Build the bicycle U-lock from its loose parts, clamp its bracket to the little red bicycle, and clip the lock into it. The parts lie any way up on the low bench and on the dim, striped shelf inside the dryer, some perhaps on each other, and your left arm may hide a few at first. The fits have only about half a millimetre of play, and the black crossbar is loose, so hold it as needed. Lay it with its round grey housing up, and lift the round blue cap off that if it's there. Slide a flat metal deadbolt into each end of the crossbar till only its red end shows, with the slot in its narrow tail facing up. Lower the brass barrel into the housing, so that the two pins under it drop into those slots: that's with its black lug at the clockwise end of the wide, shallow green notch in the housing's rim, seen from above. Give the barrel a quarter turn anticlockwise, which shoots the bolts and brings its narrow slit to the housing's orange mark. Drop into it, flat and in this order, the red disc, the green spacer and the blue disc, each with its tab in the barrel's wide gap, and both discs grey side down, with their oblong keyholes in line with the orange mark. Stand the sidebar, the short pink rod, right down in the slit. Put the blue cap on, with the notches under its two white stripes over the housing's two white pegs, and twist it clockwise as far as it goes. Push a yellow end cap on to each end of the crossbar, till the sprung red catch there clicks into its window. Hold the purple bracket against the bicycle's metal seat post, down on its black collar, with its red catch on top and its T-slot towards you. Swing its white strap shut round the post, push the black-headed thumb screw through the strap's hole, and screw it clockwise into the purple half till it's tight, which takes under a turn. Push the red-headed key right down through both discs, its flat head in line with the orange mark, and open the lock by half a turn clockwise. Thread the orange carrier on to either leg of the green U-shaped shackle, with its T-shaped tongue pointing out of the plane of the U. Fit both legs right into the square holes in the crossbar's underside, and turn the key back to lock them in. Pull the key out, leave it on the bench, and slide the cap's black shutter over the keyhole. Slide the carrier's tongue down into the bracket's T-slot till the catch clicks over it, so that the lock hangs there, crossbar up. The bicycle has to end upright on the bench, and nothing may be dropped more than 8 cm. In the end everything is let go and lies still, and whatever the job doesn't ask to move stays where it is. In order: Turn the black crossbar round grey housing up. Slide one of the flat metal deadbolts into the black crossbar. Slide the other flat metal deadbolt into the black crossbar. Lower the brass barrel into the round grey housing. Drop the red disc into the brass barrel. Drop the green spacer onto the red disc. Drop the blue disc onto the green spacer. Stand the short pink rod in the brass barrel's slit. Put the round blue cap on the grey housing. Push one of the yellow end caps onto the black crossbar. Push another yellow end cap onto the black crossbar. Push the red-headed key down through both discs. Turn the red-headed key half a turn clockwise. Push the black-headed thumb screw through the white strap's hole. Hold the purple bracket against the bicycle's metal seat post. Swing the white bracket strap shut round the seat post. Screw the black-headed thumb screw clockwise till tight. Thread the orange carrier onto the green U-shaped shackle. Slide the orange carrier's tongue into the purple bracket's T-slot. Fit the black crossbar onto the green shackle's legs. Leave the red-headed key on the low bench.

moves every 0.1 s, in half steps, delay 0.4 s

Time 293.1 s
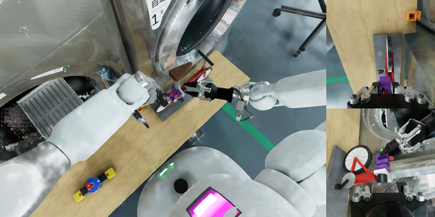C572 R521692337408528526479406526055e642598300 L505695323537588530440498580025e432586236

hold
hold
hold
R500500500500500500463
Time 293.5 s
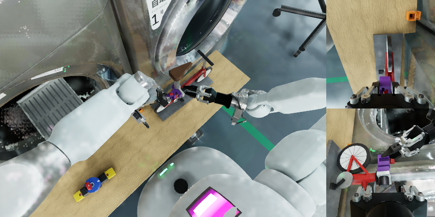C572 R521693336406515529488402513047e641607303 L505695323537588530440498580025e432586236

R500500500500500500463
R500500500500500500473
R500498500502500501485
R500498500502500501485
R500498500499500502485
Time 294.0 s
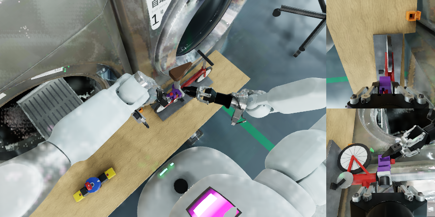C572 R521694335406515529488402513031e641608303 L505695323537588530440498580025e432586236

hold
hold
hold
hold
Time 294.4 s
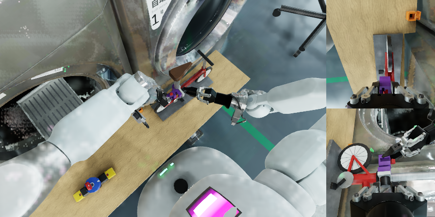C572 R521694335406515529488402512025e641608303 L505695323537588530440498580025e432586236

R498500499487500491490
R500500497473500482490
R500498497470498476490
R500498497470498476490
R500498497470500476490
R500498497470500476490
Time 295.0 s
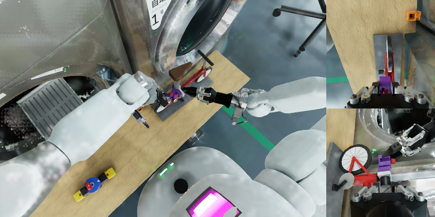C572 R521694335406518529486402517025e641606303 L505695323537588530440498580025e432586236

R500498497470498476490
R500496497470498476490
R500496497472498478490e494476495
R500496497472498478490e493486502
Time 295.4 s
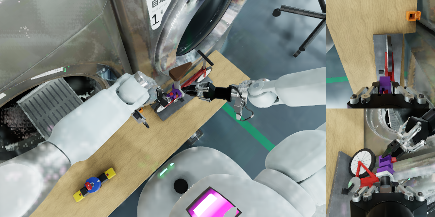C572 R521695335412542521469415542026e642593298 L505695323537588530440498580025e432586236

R498498499470498476490
R498498499470498476490
R497500500472498478490
R497500500470500476490
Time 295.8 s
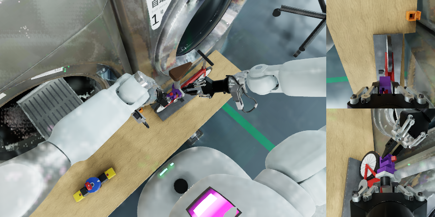C572 R521695335419558510458430558025e642588296 L505695323538588530440498580025e432586236

R497500500469500478490
R497500500469500478490
R497502500481500488490
R497504500494500498490
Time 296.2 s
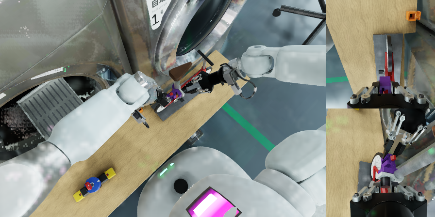C572 R521695334432573493446457572024e642593298 L505695323538588530440498580025e432586236

R498504499
R498504499
R498504499
R498504499
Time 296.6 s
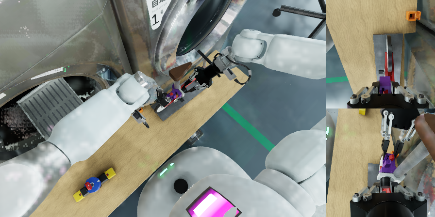C572 R521695334441578481442475578024e641605302 L505695323537588530440498580025e432586236

R498504499
R498504499
R498504499
R498504499
R498504499
R498504499
R498504499
R498504499499500502517 L499500502500500500514
R498504499499500502517 L499500502500500500512
R500504500500500500514 L498500499499500502509
R501502498498500499505 L502502494
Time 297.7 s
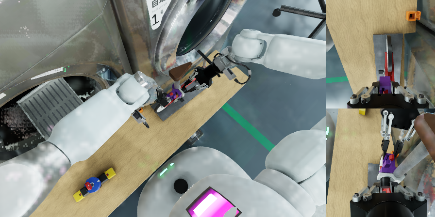C572 R521695334441579481442476578024e641605302 L505695323537588530440498580025e432586236

L501502496
hold
hold
hold
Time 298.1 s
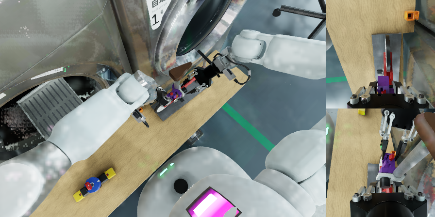C572 R521696334441578481442476578039e641605302 L504695324537588530440497580036e432586236

R517478502 L486476488
R533456508 L473454479
R542464497506502505500 L453458472504498498500
R543482479508506512500 L444474464505496497500
R543508463502508510500 L439490454504494495500
R535520464499512510500 L438494456504494495500
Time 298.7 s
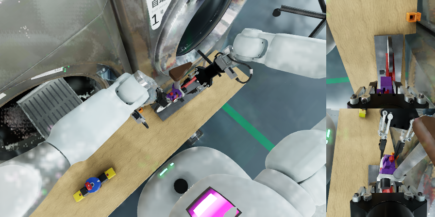C572 R522693334440577480442476578040e642602301 L504693321537588529441499581036e431584234

R519532463496516510500 L436494455504494498500
R512542462494518510500 L439494454504496498500e470482431
R500552463489520509500 L442494454504496495500e473484431
R495562466485520505500 L439494454504494495500
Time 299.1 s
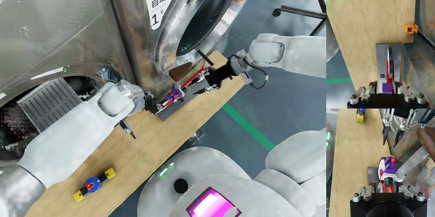C572 R528689331431571486449467579040e642585294 L494689314539587531440498580036e424581223

R482562466481522507500 L439494454505494497500
R477560469481526510500e494544534 L440494453505494497500
R475560465481526507500e492548533 L442494454504494495500
R472556462481526507500 L442494454504494495500
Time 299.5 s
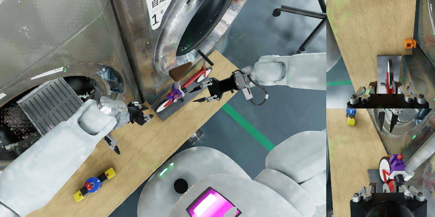C572 R529697325424565493464467587040e642583293 L483689304540585534438497579036e418579211

R465548458480528504500 L440494456505494497500
R462548453477530499500 L442492454505494497500
R450532451477526496500 L442492454504494495500
R444524451477526493500 L443494455504494495500
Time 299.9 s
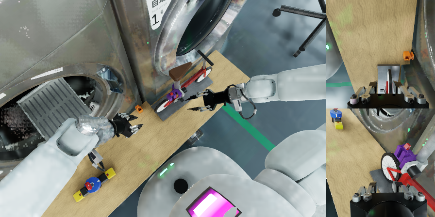C572 R524709321420560501483476596040e641592299 L473689294540584537436497577036e414579196

R436508457480524490500 L442496457505494497500
R433498455481520488500 L443496455505494497500e495524415
R428486458482518487500 L443496455504494495500e498526418
R427482459482516484500 L445500454504492495500
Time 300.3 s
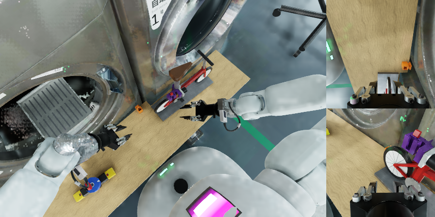C572 R518718314423563510506491599040e641606303 L462689284541582540435496576036e411580181

R428476466485512487500 L440502456503490497500
R433478470486512488500 L443502455501492498500
R436486479488516487500e418620521 L442504457501492498500
R434488482489516488500 L442504457501492498500
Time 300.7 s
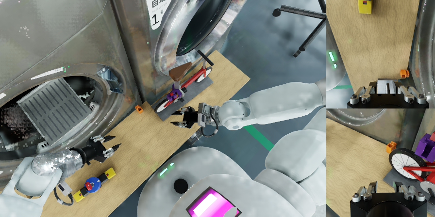C572 R507720307434574513523503597040e637624306 L451689275542581542433496574036e411584167

R436492491492518488500 L463502475501494498500
R439498497495520488500e380560536 L484496497
R442508502498520487500
R451514507499522486500
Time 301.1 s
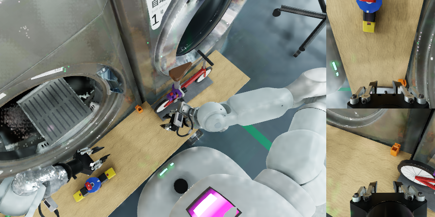C572 R498717303445582513534508594040e626644311 L442691266541581543430497572036e412587156

R452518519502524489500e395520522
R452520530506526490500e401506522
R468528533509524489500
R472524526507520492500
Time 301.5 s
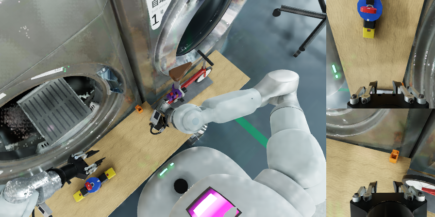C572 R486717305458588520552506585040e601658317 L438691263540580544429497570036e413588152

R482520524507514492500e436444537
R488520519507512492500e447448530
R494520516507510492500
R492516512505506494500
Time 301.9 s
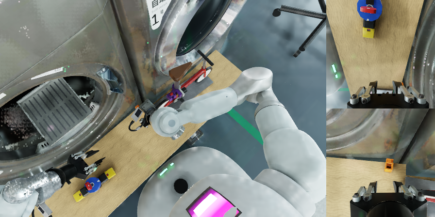C572 R477720312468589531567499574040e582659322 L438691263540580544429497570036e413588152

R492512509503506497500
R494508510503506497500e471470512
R495508512503506497500e470464513
R495508512504506495500
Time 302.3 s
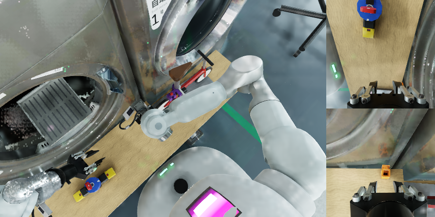C572 R474722316474589538574493567040e572650327 L438691263540580544429497570036e413588151

R498512509502504494500
R495504503e482480505
Re491478508
hold
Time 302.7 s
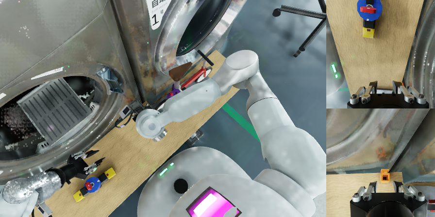C572 R473723318476588540577491564040e567646329 L438691263540580544429497570036e413588151

R503504500
hold
hold
R496520507 L480508480499498502500
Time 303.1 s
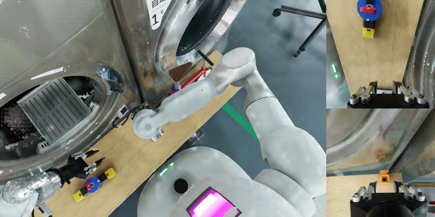C572 R472724319479588542578489562040e563643329 L438691263540580544429497570036e413588151

R492538515 L461514460497494500500
R494546519 L449516452497492500500
R494542519e488484505 L447514454497492500500
R495530514e485472508 L447514454497490500500
R501520511 L446516455497490500500
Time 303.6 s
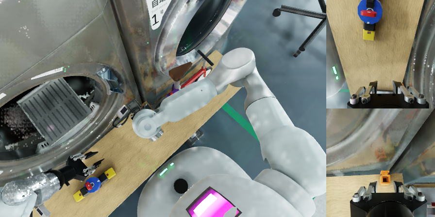C572 R471726320479589541577489562040e563643329 L436692260540581544428498570036e413589149

R503514503500500500470 L447516454498492499500
R502504501500500500470 L447516454497492500500e514534459
R502502501500500500478e489472506 L446518452497490500500
R502502501500500500485e485464508 L449518455498490499500
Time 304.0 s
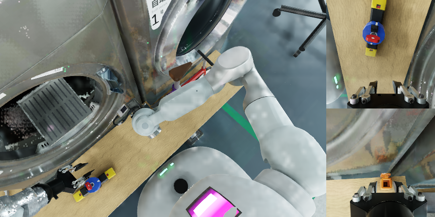C572 R470733323479589542577489562040e561641329 L426695250538582543425499566036e416593141

R504504501501498498485 L449520452496492499500
R504504498501500498485 L449518452496492499500
R504484495 L449518452497492500500e514528475
R505466491e491454511 L449520452497490500500
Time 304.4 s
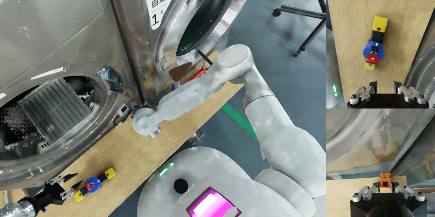C572 R470734324479589541578490562025e560639330 L415699241536583543422501563036e419599134

R493462478497488503490e492446512 L450522451496490499500
R484472467497476503490 L451522449496492499500
R487492457494470500490 L450522451494492500500
R479494457496466502490 L447522451494492500500
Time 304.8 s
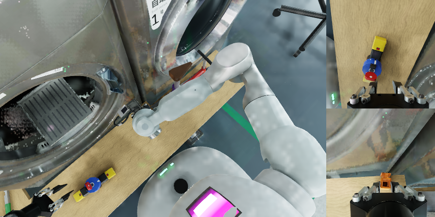C572 R471732323480589542578489562025e559637330 L405702231534584542419502559036e421603129

R479496460496466502490 L446522452494492500500
R479498457495466503490 L445522454493490502500
R479498460495466503490 L443520458493490502500
R480498459496466502490 L440518463492492503500
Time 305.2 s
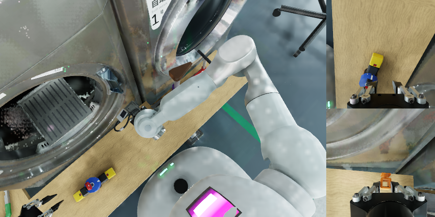C572 R467728315471589534565492575025e559630332 L395705222531585542416504555036e422605127

R479496460497466503490 L437520463490492505500
R479498457495466503490 L437518469490492505500e485492526
R480500456493466502490 L436518470490490505500e482494529
R479498463496466502490 L439522470489490504500
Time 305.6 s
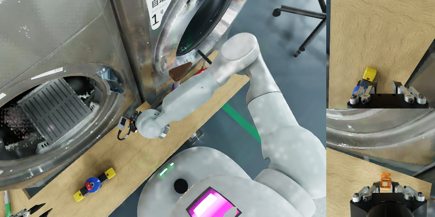C572 R462728307463590523546496589025e560628333 L385708215528586542413504549036e422605128

R481506470497472503490 L436520473489490504500
R483514471496476502490 L433516479489492506500
R493524483497486500490e470468498 L432518480489492506500
R498530499e467466498 L432516483489492506500
